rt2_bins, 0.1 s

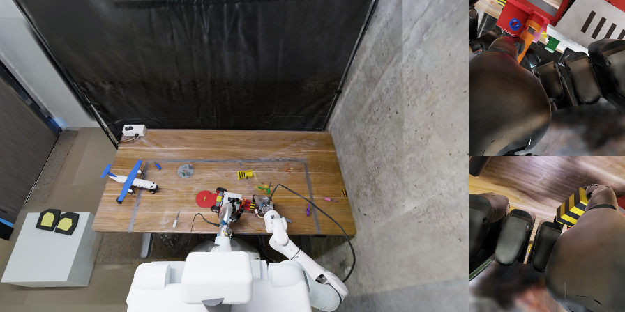R 424 -168 49, 6 25 -97, -97 25 0, 42, tips -31 -135 240, -29 -189 242, -7 -144 142, 13 -146 138, 32 -150 128. L 419 -105 99, 50 -74 -44, 83 55 2, 5, tips -27 161 226, -31 177 229, -12 152 144, 5 158 133, 24 162 123. Camera -106 -29 1373, 55 -2 -83, -2 -100 2

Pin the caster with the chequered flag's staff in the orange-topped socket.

0 128 128 128 128 128 128 255 128 128 128 128 128 128 128 128 128 128 128 128 128 128 128 128 128 129 128 128 128 255 128 128 128 128 128 128 128 128 128 128 128 128 128 128 128
